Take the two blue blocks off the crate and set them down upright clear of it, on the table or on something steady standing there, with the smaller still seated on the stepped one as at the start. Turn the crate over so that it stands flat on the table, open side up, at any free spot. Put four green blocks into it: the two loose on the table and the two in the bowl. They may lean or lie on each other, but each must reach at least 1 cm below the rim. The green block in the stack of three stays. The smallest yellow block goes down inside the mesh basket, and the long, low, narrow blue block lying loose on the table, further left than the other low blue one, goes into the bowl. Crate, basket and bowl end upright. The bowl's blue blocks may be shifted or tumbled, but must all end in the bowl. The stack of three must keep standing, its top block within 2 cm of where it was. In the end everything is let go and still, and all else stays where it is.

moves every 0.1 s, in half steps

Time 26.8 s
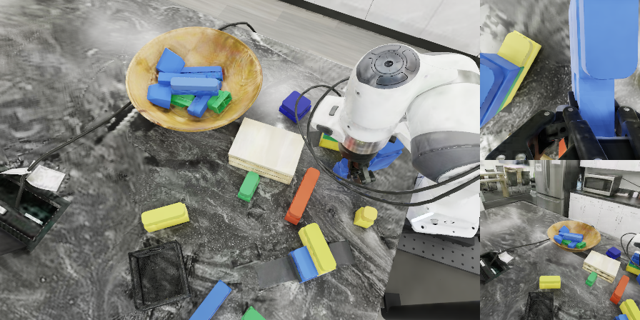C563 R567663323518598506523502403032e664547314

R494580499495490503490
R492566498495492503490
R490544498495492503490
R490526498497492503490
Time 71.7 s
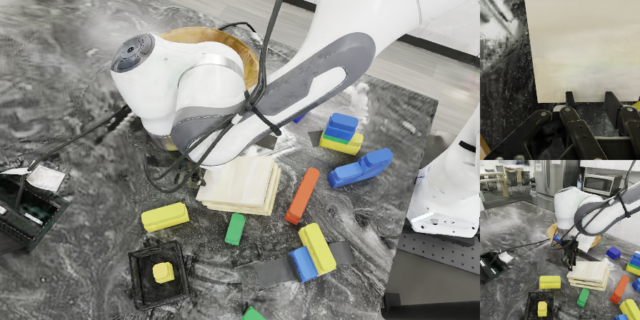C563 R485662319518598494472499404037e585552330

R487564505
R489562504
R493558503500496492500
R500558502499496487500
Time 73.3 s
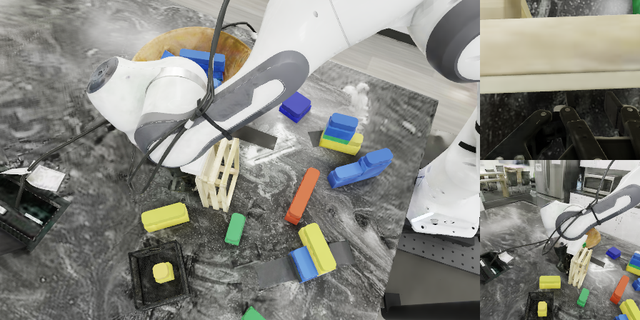C563 R483673320535593490472500404037e571564334

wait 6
R493480503
R487460503
R479426501501500506500
R476398497503500513500
R481362485506498526500
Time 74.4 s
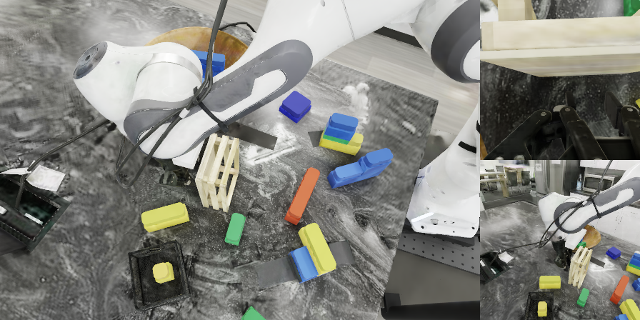C563 R480666321533594491472500404037e571563333

R489336475510498537500
R501322467512498546500
R510324463515498553500
R551368454517498561500
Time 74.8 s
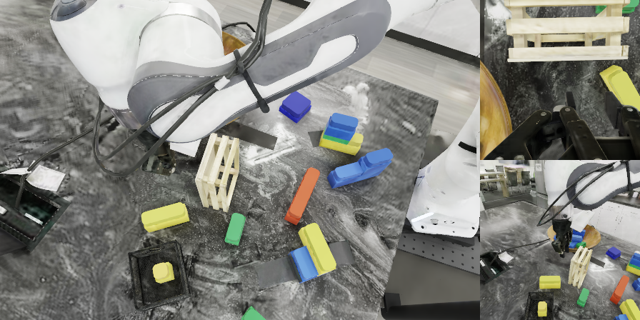C563 R475637316510599497474499404037e588551326

R588412448519500570500
R632466442523502573500
R629498464518502555500
R664528465520504556500
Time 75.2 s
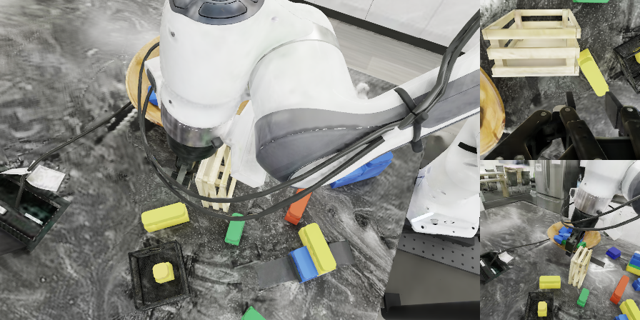C563 R484626304477597504475498403037e616540316

R647556478521504560500
R630564480523504571500
R597578497522502565500
R566588515522502558500
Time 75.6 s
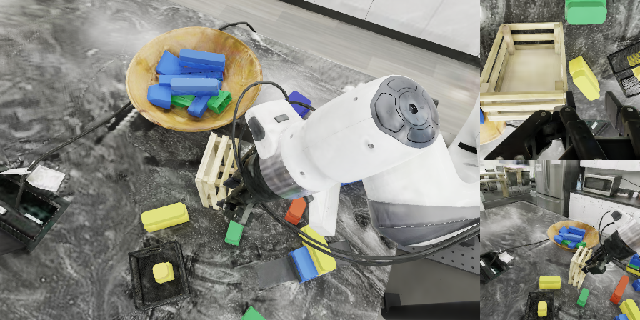C563 R499634297448585512474497403037e639541306

R536576531518502545500
R517564533515500534500
R508538526512500521500
R506520520508500512500
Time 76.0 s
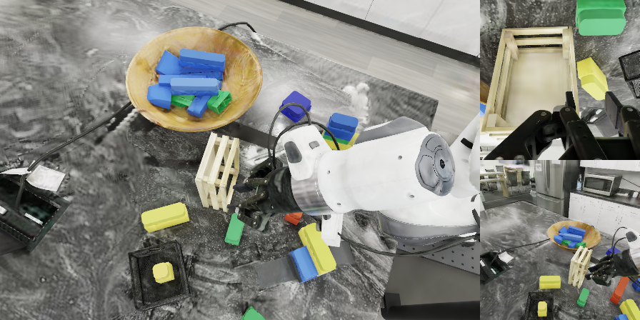C563 R502643300436575517473498404037e642544295

R505508513506498508500
R504504511505498505500
R506506510505498503500
R506508510505498503500
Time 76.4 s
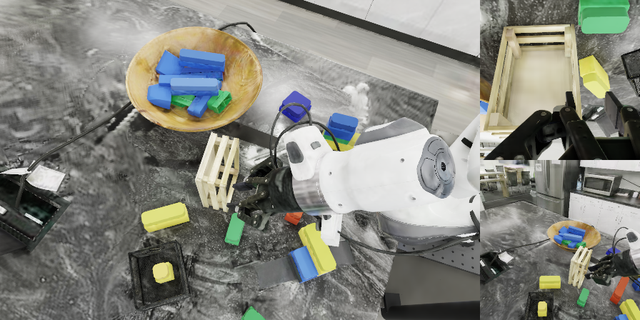C563 R502643300435574517473499404037e642544293

R506508508
R505504507
R503502505
R500498500
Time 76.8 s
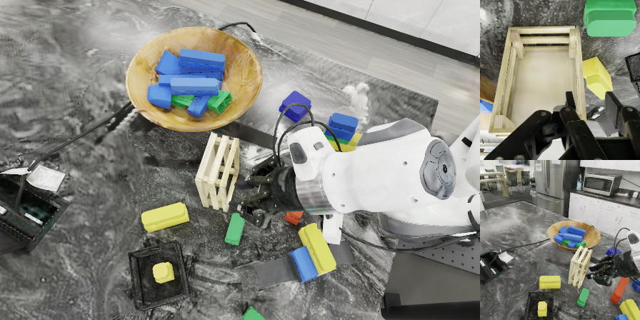C563 R502644301434573518473500404037e642545292

hold
hold
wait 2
R489512504498496500500
R480526508498494498500
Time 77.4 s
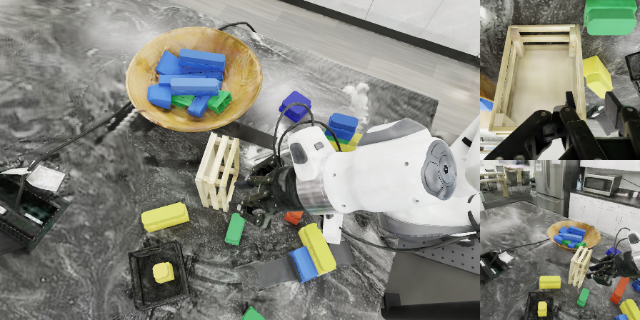C563 R502644301434572519474501404037e642545291

R469540511498494498500
R461550510497494497500
R454552506495496497500
R448548503495498497500
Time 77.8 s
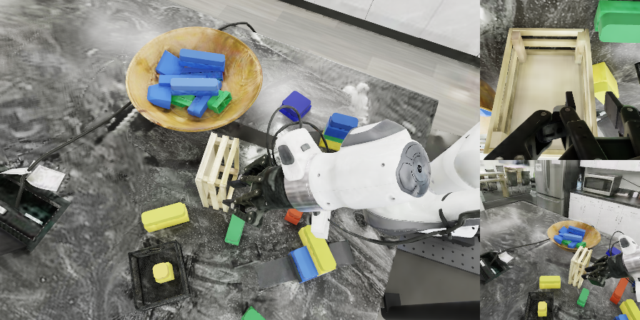C563 R498651305434572518475502403037e631546288

R453538498494498499500
R458528495494498499500
R471514493494498499464
R479504491496498499464
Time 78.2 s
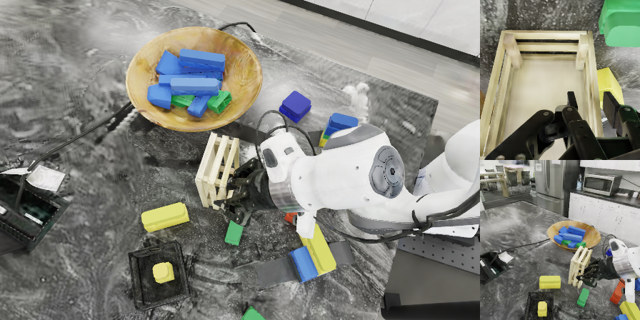C563 R494656306434573518475502403028e622547286

R486498489496498501467
R490498490496498501477
R492498492496498499488
R493498496496498499494
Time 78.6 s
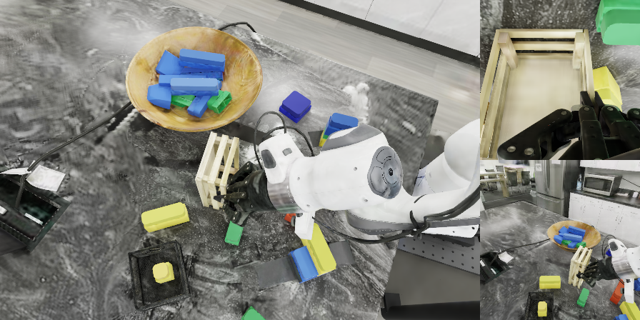C563 R493656305434573517476501403006e622547286

R493498494496498499495
R495498495498498500495
R495498495
R497500497
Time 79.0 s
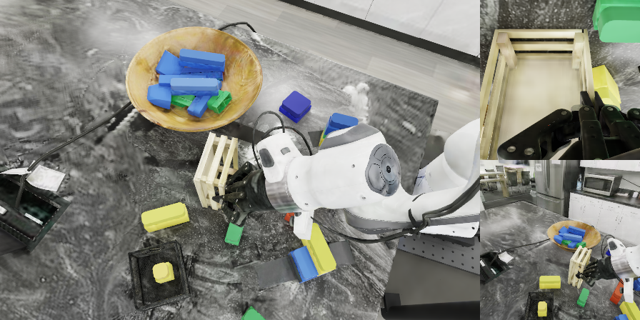C563 R492656304434573516476499403006e621546287

hold
hold
R500478500
R502456502
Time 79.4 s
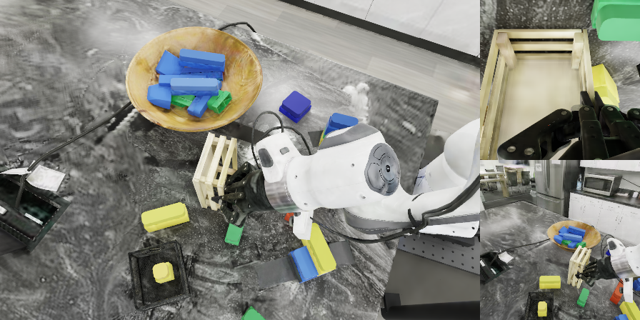C563 R492654304433573515477499403006e621546288

R502446502
R504448501
R506468501
R506482501
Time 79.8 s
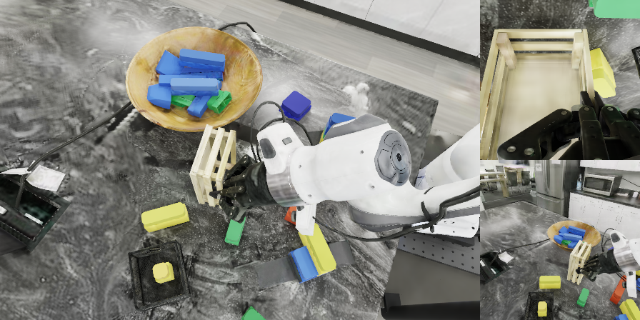C563 R492648304433572515477499403006e626544292

R505492503
R505496503
R503496503
R503494503
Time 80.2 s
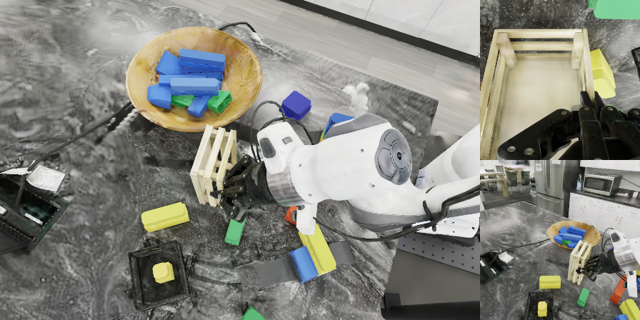C563 R492648304433573515477499403006e627543293

R503494503
R502494502
R502494502
R500496502
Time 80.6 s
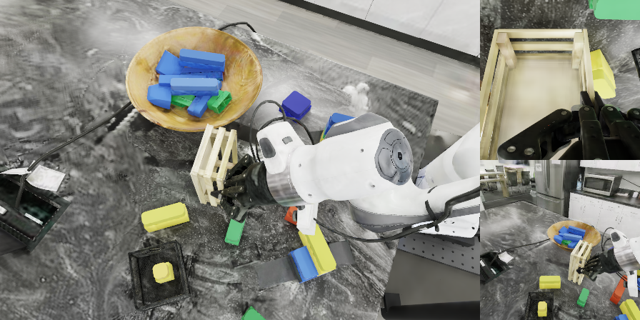C563 R492647304434573515477500403006e627543293

R500496502
hold
hold
hold
hold
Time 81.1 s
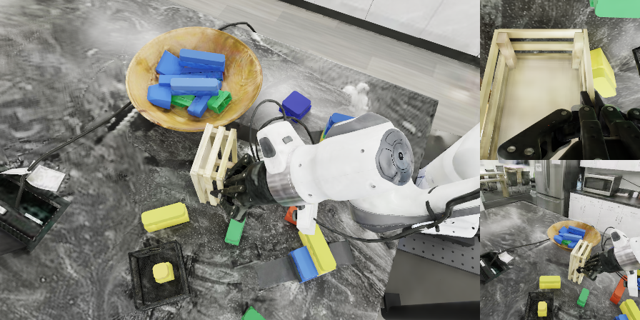C563 R492647304434573516477500403006e628543293

hold
hold
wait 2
R502484500
R502464500
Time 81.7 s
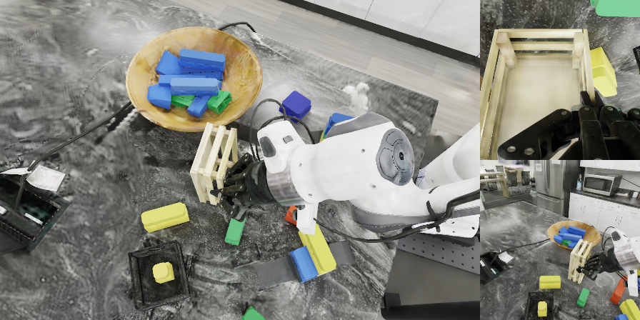C563 R492646304434573516476500403006e629543293

R507458504496500491495
R513462507496500483495
R515482505491498465495
R516504502486498452495
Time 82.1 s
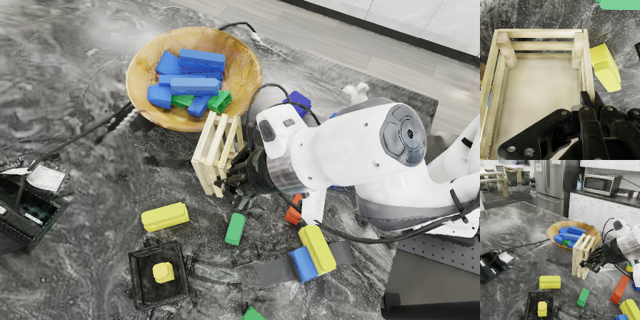C563 R495639307442579517474502403006e635541301

R513520499481496440495
R507530497480494436495
R502538498478494434495
R500540500480496434495
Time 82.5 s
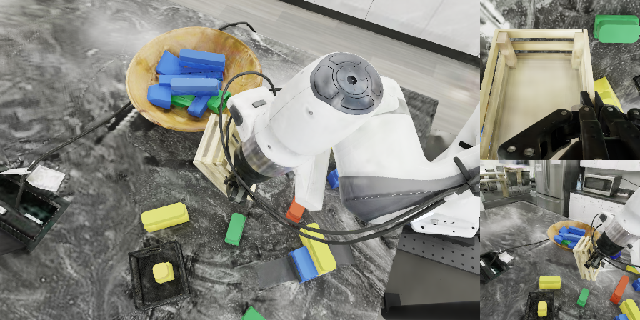C563 R500641307470595510475502403006e631539310

R499542504480496434495
R499544506480498434495
R498544508478498434495
R498544510478500434495
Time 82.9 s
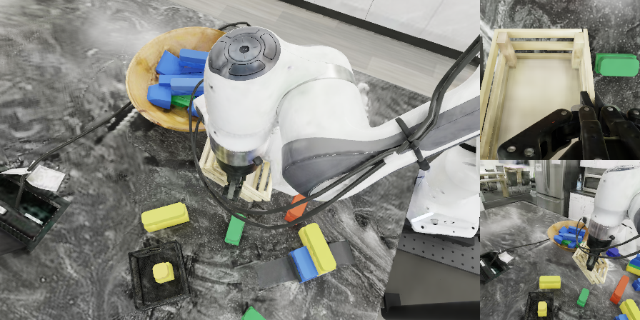C563 R504646308503600501476502403006e616540316

R495544513480500434495
R495542515480500434495
R492542517480502434495
R492542519482502434495
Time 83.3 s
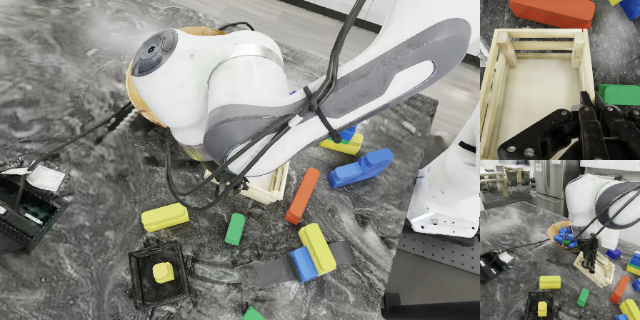C563 R507649308531595493477501403006e599544323

R490542518482502434495
R490540518484502435495
R488538518487502440495
R486536517490502446495
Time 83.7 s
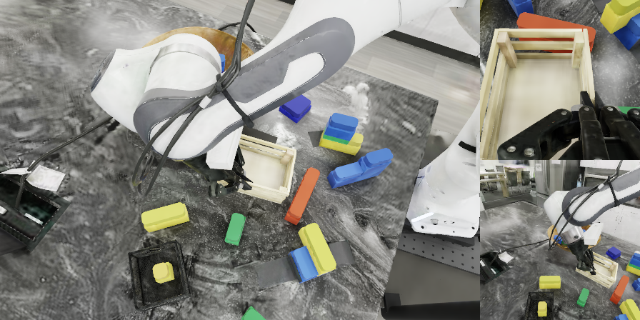C563 R510653309562577484477498403006e578557330

R486548515496502462495
R488558516501502478495
R489564514505504487495
R491562512508502492495
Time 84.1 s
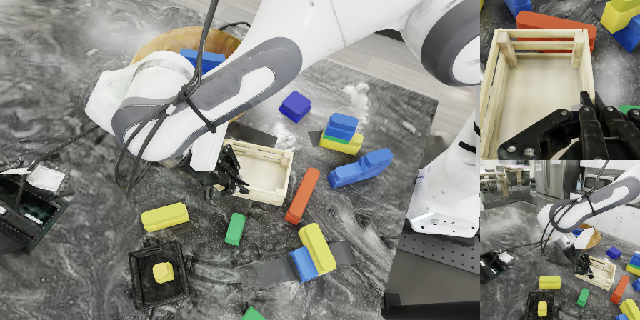C563 R509659310570568480477496403006e569566333

R491556512509502496495
R489554514509502498495
R488546516510502500495
R488538518510502500495
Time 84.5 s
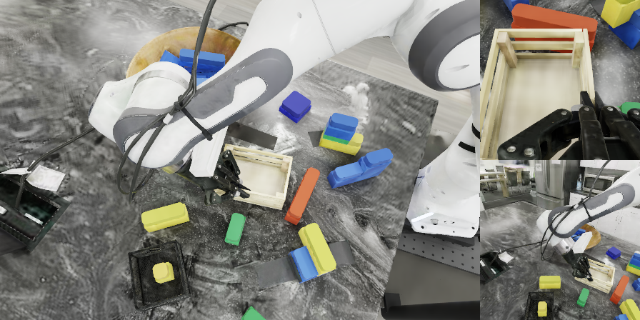C563 R509663309572567480477495403006e567568333

R488532518512502501523
R488528518512502501523
R488526518512502501521
R489528520512502501511
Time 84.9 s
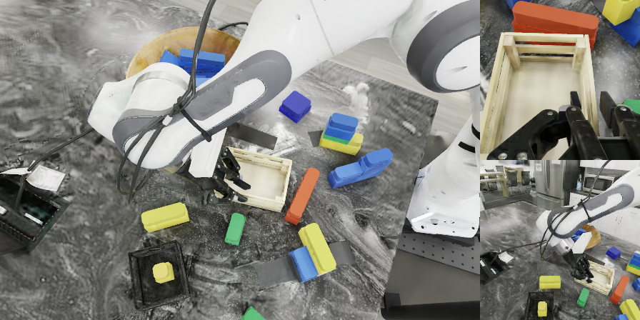C563 R509664310571567481477497403028e566569333

R491526514510502500500
R492522508506502499500
R495514503
R498504502
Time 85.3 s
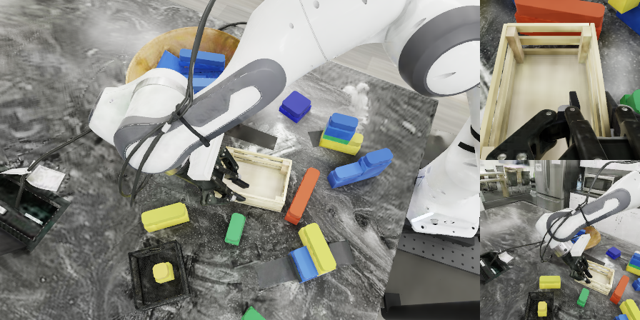C563 R508667311572568483476500403029e565570333

hold
R500496500
R500496500
R502496500
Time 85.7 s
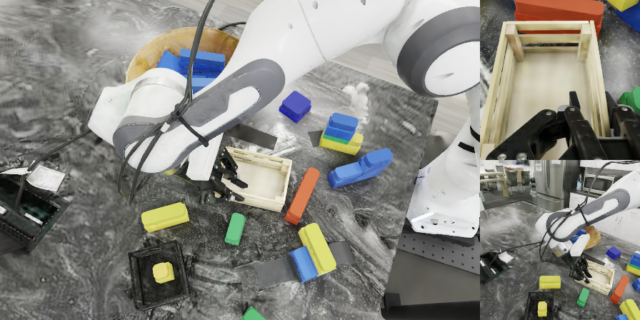C563 R507667311571568483476500403029e565571333

R504496499
R504498499
R504498499
R504498499
R504498501
R504498501
R504498501
R504498501
R504498501
R504498501
R504498501
R504498501
R504498501
R504498501
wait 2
